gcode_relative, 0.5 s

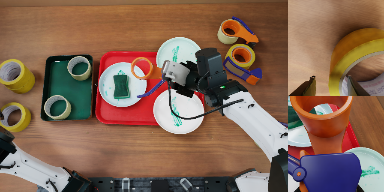R 354 -45 152, 47 57 -67, 88 -34 34, 39. L 237 577 54, 0 1 -100, 28 -96 -1, 35. Camera 27 36 890, 33 1 -94, 0 -100 -2

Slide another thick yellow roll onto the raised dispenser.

T1 G91 G1 X0.0 Y0.0 Z0.0 A0.0 B0.0 C0.0 S0.0
T2 G91 G1 X-0.3 Y-0.3 Z0.0 A0.0 B-0.1 C0.0 S0.0
